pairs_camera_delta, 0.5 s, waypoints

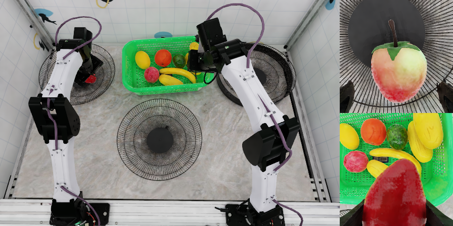R 92 -176 801, -24 -9 97, 97 3 24, 47. L -345 -159 939, -22 19 96, 55 -79 28, 86. Camera 857, 0 -42 -91

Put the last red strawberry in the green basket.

R: position x=-25 y=-11 z=+108 rotation rx=+2.7 ry=+5.7 rz=-18.3 grip=-44 | L: position x=-10 y=-1 z=+26 rotation rx=+0.5 ry=+0.0 rz=+0.6 grip=+1
